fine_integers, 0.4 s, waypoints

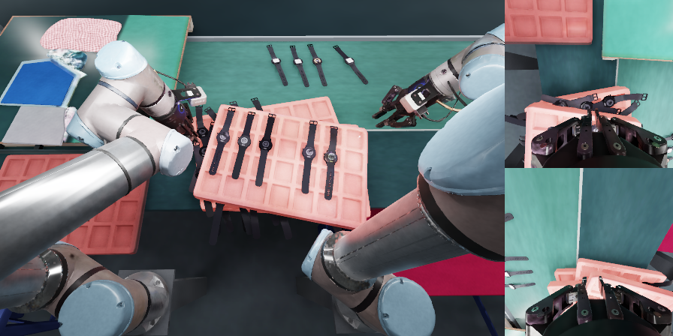R 501 -402 151, 0 43 -90, -99 -11 -5, 28. L 444 170 155, 8 -22 -97, 100 0 8, 9. Camera 73 1 759, 40 -1 -91, -1 -100 1
50142,-40238,15111,-20767,18459,4133,2809,44352,16983,15486,20794,20577,-1468,928

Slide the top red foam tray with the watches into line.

50335,-40243,13882,-21916,17782,4369,1856,44508,16681,14306,22060,20028,-1569,0
